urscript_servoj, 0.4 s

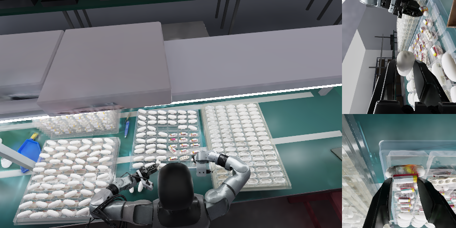R joints -72 -64 70 -10 -39 -28 64, 269 -147 62, 21 -3 -98, 11 99 -1, 33. L joints -36 87 -62 -12 36 -28 36, 233 88 142, 44 -89 -12, -11 8 -99, 22. Camera -89 20 1079, 57 -3 -82, -9 -100 -3
servoj([-1.2497, -1.1198, 1.2299, -0.1739, -0.6791, -0.4802, 1.1128]) # right
rq_move(151) # right
servoj([-0.6220, 1.5208, -1.0754, -0.2085, 0.6223, -0.4965, 0.6324]) # left
rq_move(186) # left

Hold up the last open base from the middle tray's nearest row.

servoj([-1.2682, -1.1403, 1.2121, -0.1966, -0.6389, -0.4866, 1.1339]) # right
rq_move(181) # right
rq_move(205) # left
